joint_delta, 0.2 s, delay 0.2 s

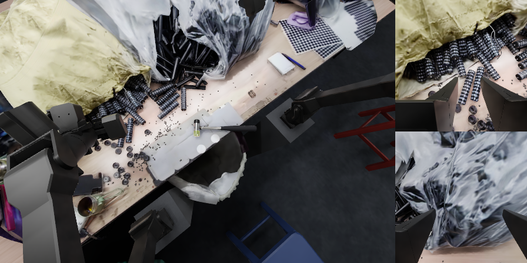R joints 1 71 73 -45 0 0, 352 -305 268, 73 1 -68, 2 -100 0, 86. L joints -1 72 56 -36 11 15, 334 273 161, 59 -19 -78, -33 -94 -2, 28. Camera 47 123 603, 22 -16 -96, -60 -80 0

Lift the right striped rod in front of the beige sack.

L495521476519512526499
